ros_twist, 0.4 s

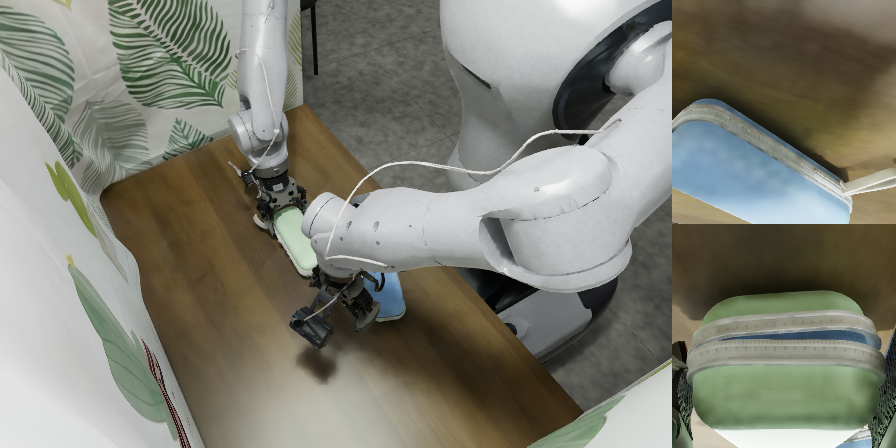R 387 -161 22, 0 34 -94, -100 -1 0, 83. L 398 88 73, 2 2 -100, 39 -92 -1, 120. Camera 587 410 873, -28 -50 -82, -87 50 -1

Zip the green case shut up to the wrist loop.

right_twist: {linear: {x: 0.029, y: 0.091, z: 0.002}, angular: {x: 0.01, y: 0.00, z: -0.01}}
right_gripper: {position: 0.060}
left_twist: {linear: {x: 0.034, y: -0.001, z: 0.001}, angular: {x: 0.00, y: 0.02, z: -0.22}}
left_gripper: {position: 0.121}
